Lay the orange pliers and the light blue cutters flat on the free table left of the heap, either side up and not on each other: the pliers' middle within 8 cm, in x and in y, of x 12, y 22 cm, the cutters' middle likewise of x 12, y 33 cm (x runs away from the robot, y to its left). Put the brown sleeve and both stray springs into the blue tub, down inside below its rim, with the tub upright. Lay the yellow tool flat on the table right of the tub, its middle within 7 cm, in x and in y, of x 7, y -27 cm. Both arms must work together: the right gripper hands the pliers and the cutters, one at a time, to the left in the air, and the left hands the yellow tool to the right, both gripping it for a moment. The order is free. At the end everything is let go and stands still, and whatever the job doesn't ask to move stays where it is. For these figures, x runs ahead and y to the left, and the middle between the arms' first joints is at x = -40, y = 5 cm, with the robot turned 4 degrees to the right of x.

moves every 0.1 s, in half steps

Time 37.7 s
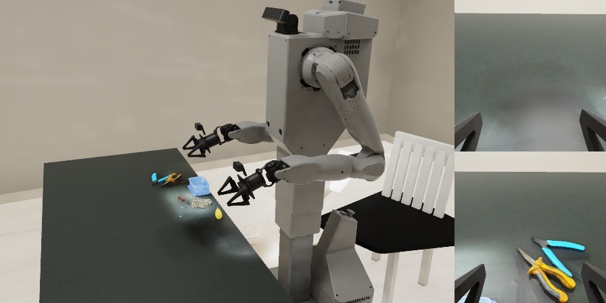C520 R450684753411533470468500595089e601676802 L492685635413536466463500593089e639676696

R486508503501486496500 L486508510503512491495
R475520506503472491500 L473518516507524481495
R461524520510466491492 L465516515504528478492
R457520521511466493492 L461512509501528479495
R461520514509466493492 L461516514504530478493
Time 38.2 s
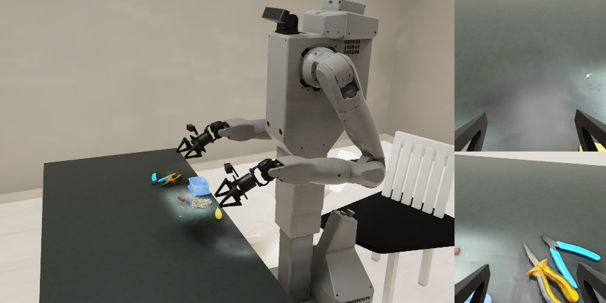C520 R443688754424540449445501583080e587677816 L487690641415551486484500599079e635679682

R463522514511466493500 L460516516502530477495
R462522516510468495494 L462514510499528478492
R462522518511468493500 L462514510497528478495
R460522517511468493494 L463516508497528478493
R460518517512468496500 L461514507495528479495
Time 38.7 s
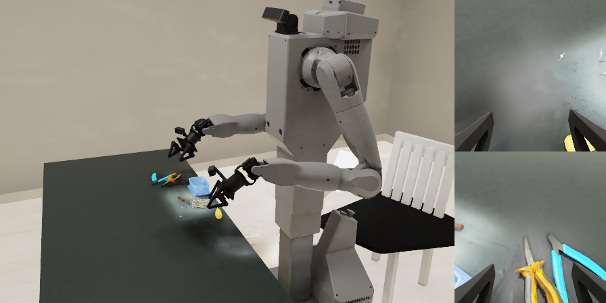C520 R435693756445549432422501563070e566674833 L479696648427568508511499599067e624679658

R462520516511470498494 L461512503493528478492e443448314
R463520514511470498500 L461512503493528478495e430408262
R463520514510470495494 L463520504490534473493e408378240
R460516516511470498500 L460530505487540466495e377354233
R459514519511472500495 L454534498482544462492e346332237
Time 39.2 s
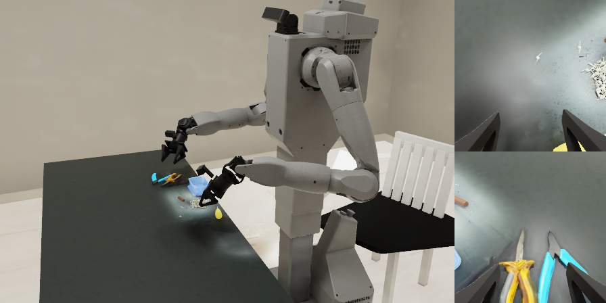C520 R428698758468555423408502539061e545667843 L472699657436574521529498596055e614671633

R461516520511472500500 L451534489477548458495e318314248
R462518518513472500495 L448540484472550454492e294298263
R462516518513474500500 L450550480468554448495e273282279
R460512517511474500495 L446556474463558444492e250266296
R458512517510474501500 L444560467458562440495e227252313
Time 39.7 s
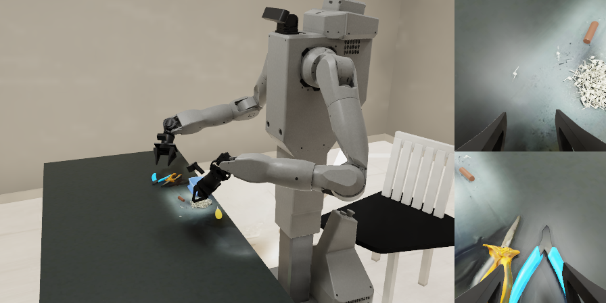C520 R421703760490562422401502514053e526660845 L466700666446579529545498589043e598662617

R460514516510474501495 L440566461452568438493e208240331
R460512516510476501500 L434570453445572434495e188228352
R473506511508486503500 L442568437446564438500e211234364
R475504510506488502500 L439568427439566438495e204232383
R483510511506484502500 L439568416437568439495e204232402
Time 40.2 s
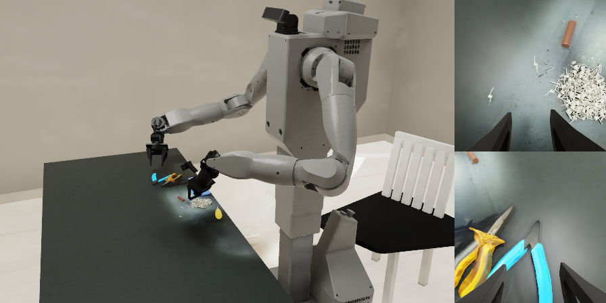C520 R415705762504566425400501495049e514657841 L462703676458584534559497581033e582655610

R485520512508486501500 L436564405434566440500e208236419
R485506505504492501500 L440558394435560445500e233248428
R488504504502494501493 L439552385434556447494e243258440
R492510506504492501493 L439546380435554451494e257270453
R494514504504492501500 L438540378435550456500e271282464
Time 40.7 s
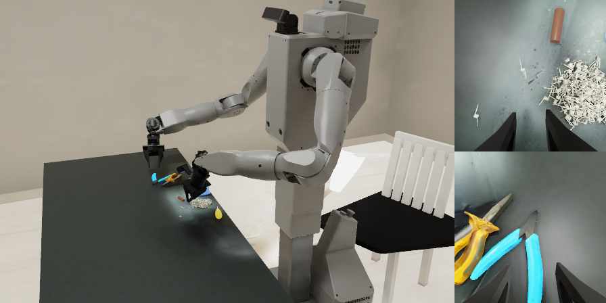C520 R412706763509569428401500487042e508655838 L460709681472590533571496570027e566645606

R495508502 L442532373438544459500e298300470
R499506502 L445522370443536465500e324318475
R501510504504496499500 L443516373445534470500e338334484
R498512506504492499500 L441510381448532473500e353352494
R492510506504492501500 L441502392453528477500e368372501
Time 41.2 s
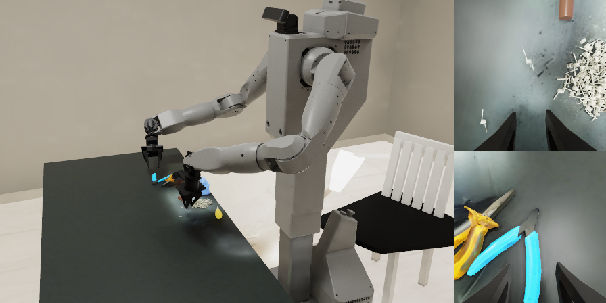C520 R411707764512570429401501483042e506655837 L458714677486596525579496561027e552635604

R492506504 L445494406461522484500e392392504
R499506504 L449486422470516489500e418414504
R503508503 L458480440479510494500e444438503
R506510502 L465478462487504500500e468462501
R504506501 L476480485
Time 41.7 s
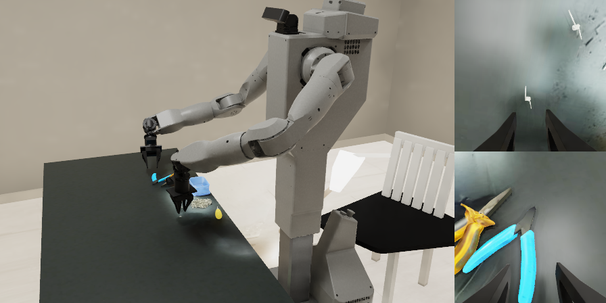C520 R410707764513570430402500482042e505654836 L452714666495599509585499553027e539622605

R502504501 L491492495
hold
L497498497
L495496496
L497496497
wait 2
L498504499
L500512500
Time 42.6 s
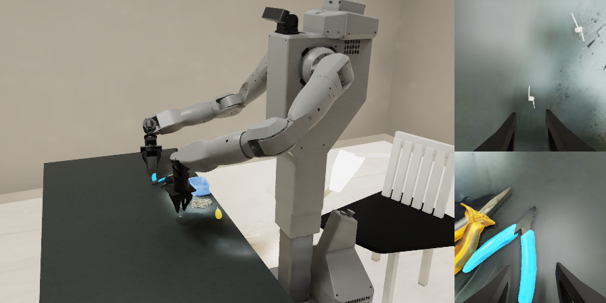C520 R410707764513570430402500482042e505654836 L451714665494599509585500553027e539622605

L502516501
L503518503
L503518503
L501516503e508526507
L502516501500502500500e510526508
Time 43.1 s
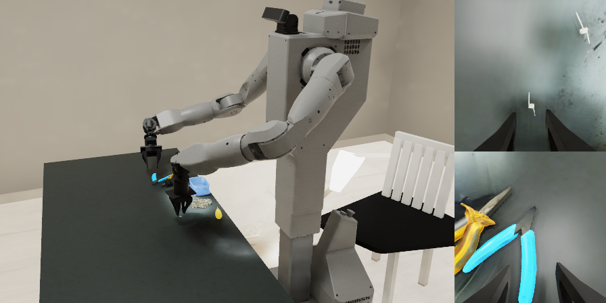C520 R410707764513570430402500482042e505654836 L450717666494599509585501552027e539624606

L508518503
L510522501
L502516501
L499516502
L501518503
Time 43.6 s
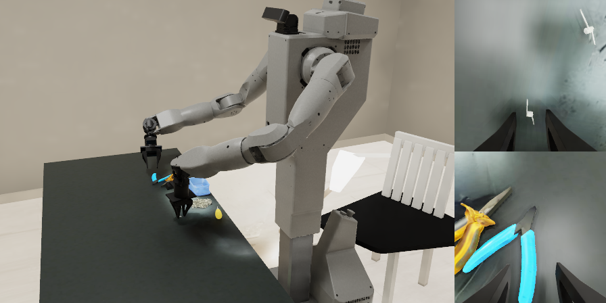C520 R410707764513570430402500482042e505654836 L451720666495599509585500552027e540627607

L502518501e507522509
L500500500
L500500500
hold
hold
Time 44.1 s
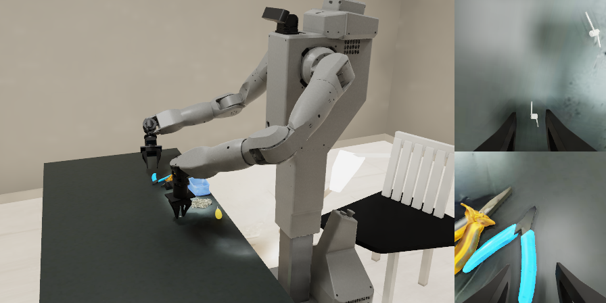C520 R410707764513570430402500482042e505654836 L450720666494599509585500552026e540629608

hold
hold
L502506501500500500492
L502508501500500500492
L500504500500500500482
L502504501500500500486
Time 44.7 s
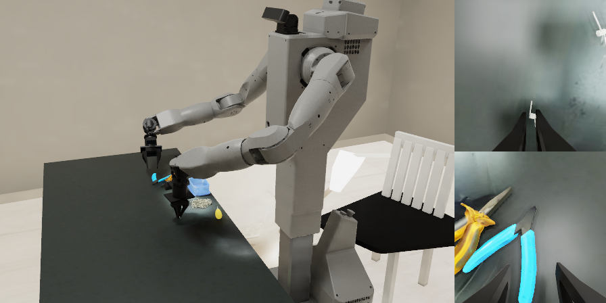C520 R410707764513570430402500482042e505654836 L449720665493599509585501552006e540628608

L505504504
L505504504
L505504504
L503504503
L504474501500500500496
L504444501
L499422502
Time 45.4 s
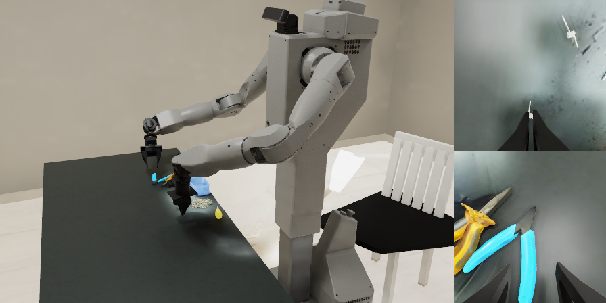C520 R410707764513570430402500482042e505654836 L453717668497599510586498551004e540627607

L485412488
L473430482498498506497
L474456484498500506497
L486482491
L499498496
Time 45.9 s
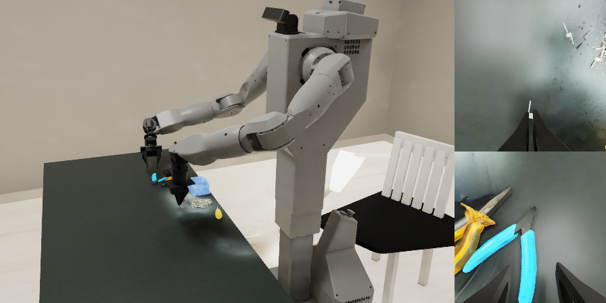C520 R410707764513570430402500482042e505654836 L450706666495599510585499552004e538617603

hold
L495494496
L493494495
L495496496
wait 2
L505498527503502503497
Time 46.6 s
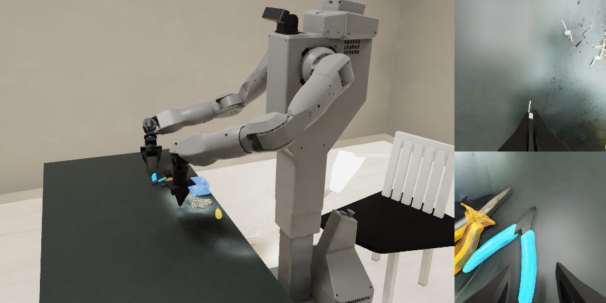C520 R410707764513570430402500482042e505654836 L450707666494599510586500552004e538617603

L511496553505504504497
L516496574508506503497e483496511
L519498577508506501497
L511490576507506505497
L510490574507506505497
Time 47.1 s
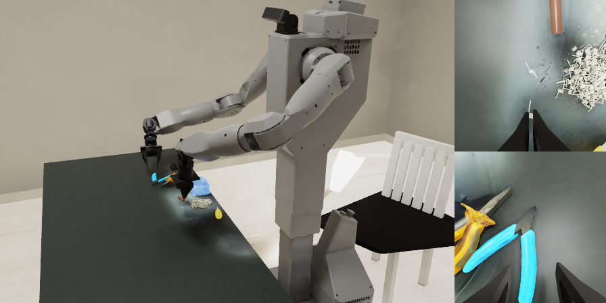C520 R410707764513570430402500482042e505654836 L454706682491598516587500549004e535617605

L512492574507506505497
L513494575507506505497
L517496576508508503497
L519498577506508500497
L519498577506506502497
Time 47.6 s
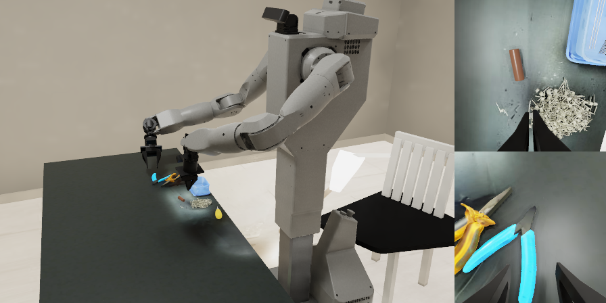C520 R410707764513570430402500482042e505654836 L457704699489597522590500545004e531619610

L515494578508506503497
L513492575508506503497
L514494573508506503497
L520498575508506503497
L521498578508506503497
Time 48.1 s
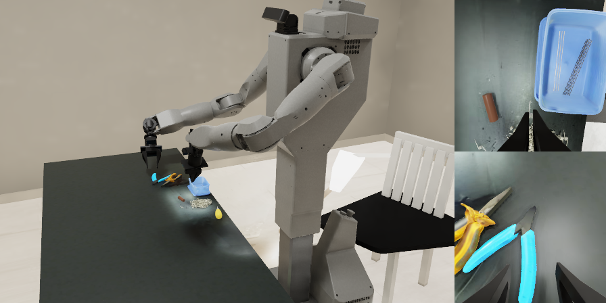C520 R410707764513570430402500482042e505654836 L460703716487595527591501540004e527623615

L518498579508508501497
L517496578508508501497
L515498576508506503497
L517504576508506503497
L517530559506504500497
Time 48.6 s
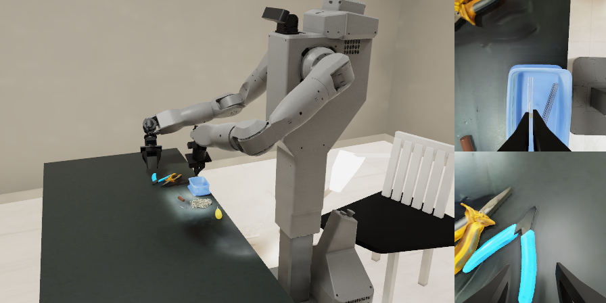C520 R410707764513570430402500482042e505654836 L463702733487593534593500536004e524628623

L512552543506504500497
L507562517
L504562501
L500542500
L499528504e510526512
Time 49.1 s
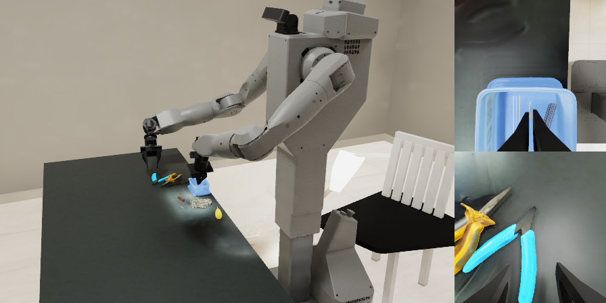C520 R410707764513570430402500482042e505654836 L465715736487593535594500535004e525634627

L499512508500500500514e509522510
L504506508501500498510
L505506504501500498507
L502502501
hold
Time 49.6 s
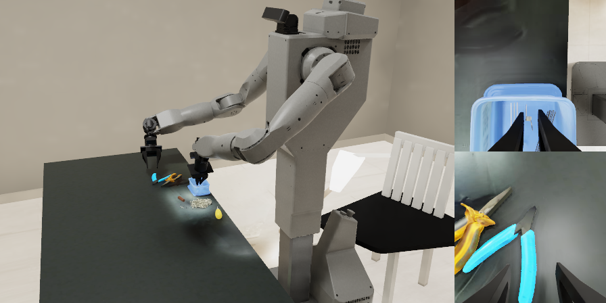C520 R410707764513570430402500482042e505654836 L465716737487592536594500534013e526636628

hold
L499470502
L500442500
L497424501
L490418499
L497454497
